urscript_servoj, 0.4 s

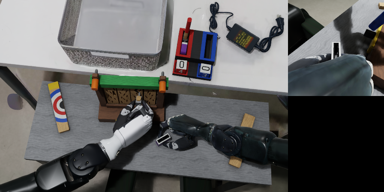R joints -59 -30 102 14 30 -7 -9, 369 14 -65, -49 72 -50, 82 57 2, 15, tips -29 90 166, -31 131 175, -32 98 117, -51 101 113, -69 103 108. L joints -26 33 -54 -16 137 -2 -8, 442 88 70, 98 4 -17, 4 -100 0, 14, tips -12 102 167, -14 138 177, 0 104 118, 20 108 119, 38 109 119. Camera 150 50 875, 36 3 -93, 8 -100 0
servoj([-1.0372, -0.5262, 1.7755, 0.2460, 0.5167, -0.1170, -0.1558]) # right
rq_move(215) # right
set_thumb([-0.029, 0.090, 0.166]) # right
set_index([-0.031, 0.131, 0.175]) # right
set_middle([-0.032, 0.098, 0.117]) # right
set_ring([-0.051, 0.101, 0.113]) # right
set_little([-0.069, 0.103, 0.108]) # right
servoj([-0.4584, 0.5823, -0.9452, -0.2746, 2.3910, -0.0404, -0.1466]) # left
rq_move(217) # left
set_thumb([-0.012, 0.102, 0.167]) # left
set_index([-0.014, 0.138, 0.177]) # left
set_middle([0.000, 0.104, 0.118]) # left
set_ring([0.020, 0.108, 0.119]) # left
set_little([0.038, 0.109, 0.119]) # left

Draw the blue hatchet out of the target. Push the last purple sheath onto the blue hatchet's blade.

servoj([-1.0369, -0.5282, 1.7738, 0.2516, 0.5180, -0.1204, -0.1422]) # right
rq_move(255) # right
rq_move(255) # left
